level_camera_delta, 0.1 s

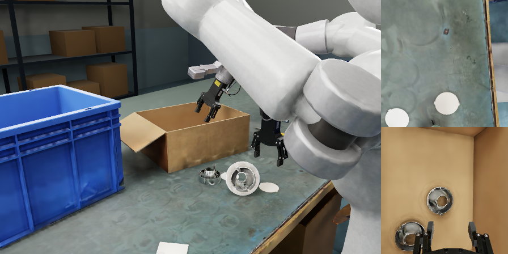R 45 353 1141, -47 88 6, -51 -33 80, 55. L 212 381 834, 1 100 1, 65 0 -76, 68. Camera 479, 0 33 94, 100 0 0

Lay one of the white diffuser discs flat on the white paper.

R501501501500500500501 L509504503499502501501
